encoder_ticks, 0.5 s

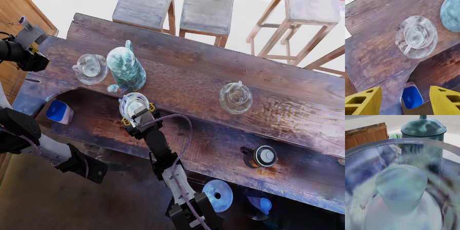R joints 51 90 29 47 -5 0, 255 99 296, 54 81 -23, 83 -56 -2, 74. L joints 48 100 101 -80 22 62, 283 460 375, 40 -13 -91, -29 -96 0, 51. Camera 117 -99 1121, 21 9 -97, 40 -91 0
2628,3068,2381,2580,1991,2047,74,2594,3186,3201,1134,2303,2759,51

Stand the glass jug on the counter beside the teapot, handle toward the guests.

2633,3018,2461,2529,2277,2104,33,2594,3186,3201,1134,2303,2759,51
